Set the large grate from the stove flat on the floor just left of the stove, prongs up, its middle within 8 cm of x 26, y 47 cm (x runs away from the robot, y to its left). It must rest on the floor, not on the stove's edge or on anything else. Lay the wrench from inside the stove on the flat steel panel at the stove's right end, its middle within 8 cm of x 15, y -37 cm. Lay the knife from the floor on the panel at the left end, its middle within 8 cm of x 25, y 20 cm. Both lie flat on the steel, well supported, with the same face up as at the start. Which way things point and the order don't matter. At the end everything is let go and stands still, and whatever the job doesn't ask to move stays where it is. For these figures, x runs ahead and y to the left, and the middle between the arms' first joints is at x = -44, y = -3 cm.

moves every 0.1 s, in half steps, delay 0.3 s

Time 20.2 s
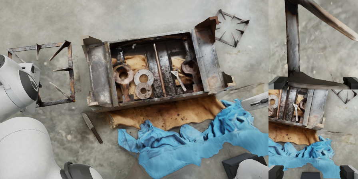C578 R613665278501600500595499533079e647578168 L396710292501599483495517598076e460607213

L504534511
L494534507
L494536509
L498558510
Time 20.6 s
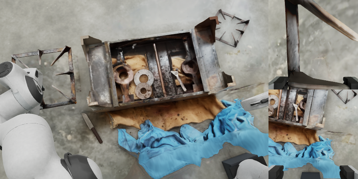C578 R613665278501600500595499533079e647578168 L394722291501599483494517598076e457614216

L500544510
L498534510
L495530513
L498552510
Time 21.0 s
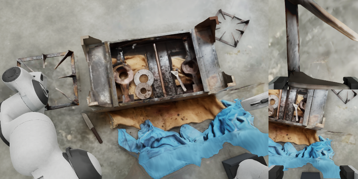C578 R613665278501600500595499533079e647578168 L394736291500599483493517598076e455622219

L500546508
L497526512
L495510513
L495518511
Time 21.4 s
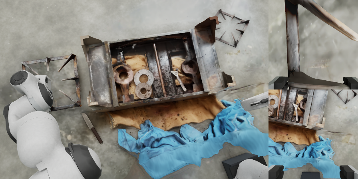C578 R613665278501600500595499533079e647578168 L394748291501599483493517598076e454629221

L498520508
L497510512
L497498512
L498500510
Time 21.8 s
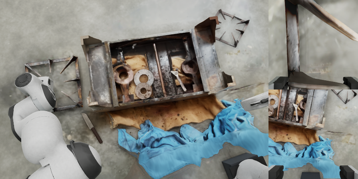C578 R613665278501600500595499533079e647578168 L393754291500599483493517598076e453634222

L498502508
L498502510
L497500512
L498500510
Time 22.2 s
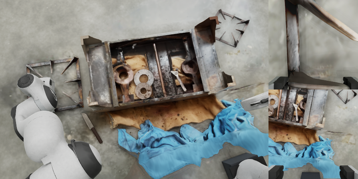C578 R613665278501600500595499533079e647578168 L394757291500599483493517598076e453637223

L498500510
L498500508
L498500508
L498500508
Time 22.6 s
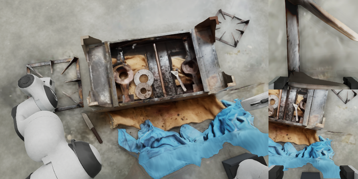C578 R613665278501600500595499533079e647578168 L393758291500599483493517598076e452638223

L498500508
L498500508
L498500508
L498500508
L498500508502502498514
L498500508
L498500508
L501500506
L501500506
